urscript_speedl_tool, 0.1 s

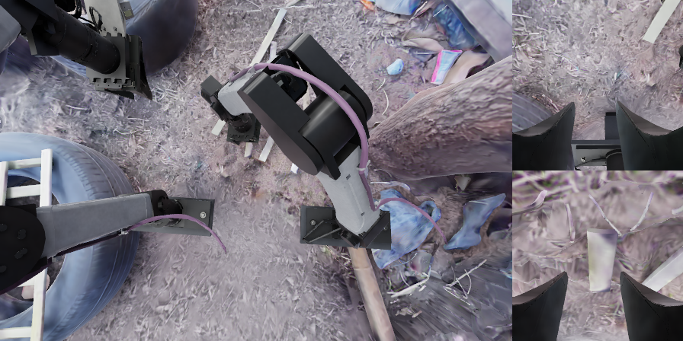R -59 624 199, 10 99 9, 99 -8 -14, 51. L -280 388 243, 2 96 28, 100 0 -7, 41. Camera 639, -4 99 16, 100 4 0

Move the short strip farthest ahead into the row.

speedl(in_tool([0.000, 0.000, 0.000, 0.00, 0.00, 0.00]), a=5) # right
rq_move(101) # right
speedl(in_tool([0.000, 0.000, 0.000, 0.00, 0.00, 0.00]), a=5) # left
rq_move(135) # left
